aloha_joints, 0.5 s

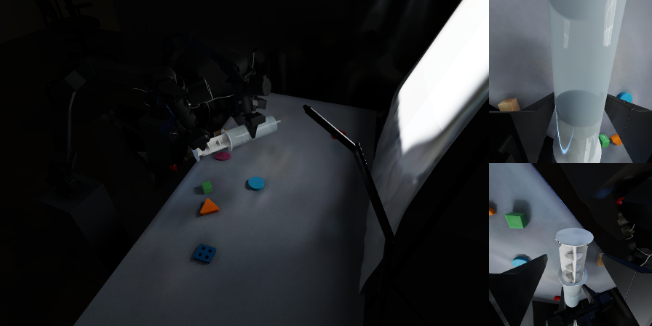R joints 35 112 95 -58 -10 165, 338 22 122, 12 29 -95, -78 62 9, 86. L joints -7 121 101 -57 4 -60, 455 180 80, 21 -9 -97, 77 -61 22, 63. Camera 778 -620 698, -29 69 -67, 92 39 0
[-0.126, 2.116, 1.763, -0.995, 0.063, -1.042, 0.73, 0.606, 1.953, 1.661, -1.017, -0.171, 2.883, 1.00]

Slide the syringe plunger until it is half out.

[-0.126, 2.116, 1.763, -0.995, 0.063, -1.042, 0.26, 0.591, 1.907, 1.681, -1.064, -0.181, 2.864, 1.00]
